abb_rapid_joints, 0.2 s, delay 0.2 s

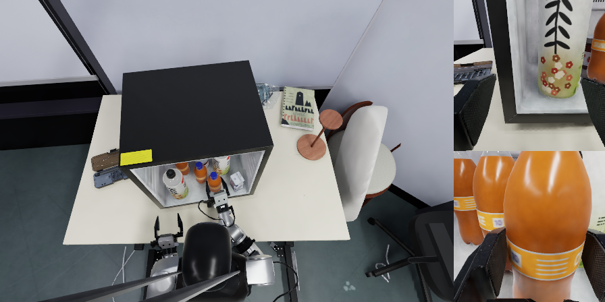R joints -17 -5 36 -16 5 12 -25, 328 10 123, 94 31 9, 32 -95 0, 55. L joints 47 14 -12 -43 3 -23 18, 181 181 127, 98 14 11, 14 -99 -8, 71. Camera 6 -40 1031, 45 0 -89, 0 -100 0
T_ROB_R: MoveAbsJ [-17.1,-4.7,35.8,-15.5,4.8,12.4,-24.9], vmax, fine, tool0;
T_ROB_R: g_MoveTo 55.4;
T_ROB_L: MoveAbsJ [47.2,14.2,-12.2,-42.5,3.0,-23.0,18.4], vmax, fine, tool0;
T_ROB_L: g_MoveTo 70.8;

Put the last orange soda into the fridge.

T_ROB_R: MoveAbsJ [-16.9,-4.8,36.1,-16.0,4.9,13.2,-24.4], vmax, fine, tool0;
T_ROB_R: g_MoveTo 20.0;
T_ROB_L: g_MoveTo 71.5;
